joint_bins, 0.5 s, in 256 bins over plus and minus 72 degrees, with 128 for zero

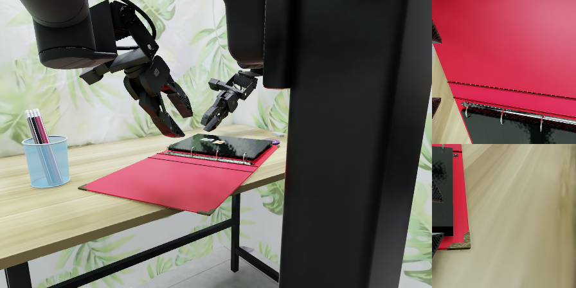R joints -54 -42 65 -56 -67 57 51, 468 -189 46, -2 78 -63, 32 -59 -74, 31. L joints 69 40 27 -148 133 45 45, 98 134 146, 12 -63 -76, 46 -65 61, 55. Camera -480 479 269, 78 -58 -24, -60 -80 0

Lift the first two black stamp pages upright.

128 129 129 130 129 127 129 72 110 136 109 118 135 109 143 130
